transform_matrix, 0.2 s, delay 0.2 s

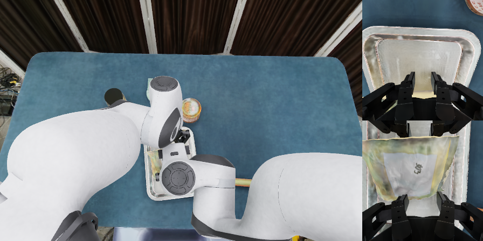R 347 15 42, 17 3 -98, 22 -98 0, 46. L 441 40 36, -24 -5 -97, 22 -98 -1, 28. Camera 230 -2 849, 36 2 -93, 7 -100 1
right matrix: 0.961 0.218 0.172 0.347 0.216 -0.976 0.035 0.015 0.175 0.004 -0.984 0.042; gripper: 0.046
left matrix: 0.946 0.218 -0.239 0.441 0.213 -0.976 -0.047 0.040 -0.243 -0.007 -0.970 0.036; gripper: 0.028

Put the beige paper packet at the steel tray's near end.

right matrix: 0.962 0.218 0.167 0.342 0.215 -0.976 0.036 0.016 0.171 0.001 -0.985 0.040
left matrix: 0.947 0.216 -0.239 0.440 0.211 -0.976 -0.047 0.039 -0.244 -0.006 -0.970 0.038
